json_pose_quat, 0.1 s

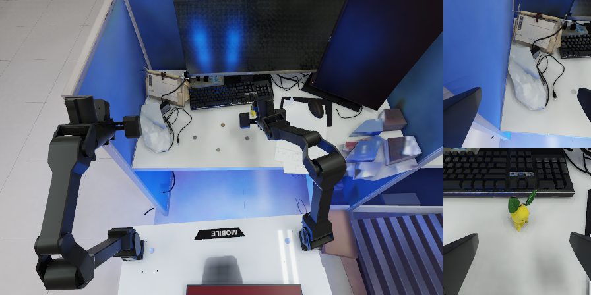R 509 -185 93, 79 5 -62, 7 -100 1, 86. L 326 303 324, 77 1 -64, 1 -100 0, 86. Camera -129 -12 906, 51 -1 -86, -5 -100 -2
{"right": {"position": [0.509, -0.185, 0.093], "rotation": [0.010, -0.898, -0.035, -0.438], "gripper": 0.086}, "left": {"position": [0.326, 0.303, 0.324], "rotation": [0.004, -0.904, -0.004, -0.427], "gripper": 0.086}}

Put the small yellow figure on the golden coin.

{"right": {"position": [0.521, -0.183, 0.084], "rotation": [0.012, -0.897, -0.033, -0.441]}}
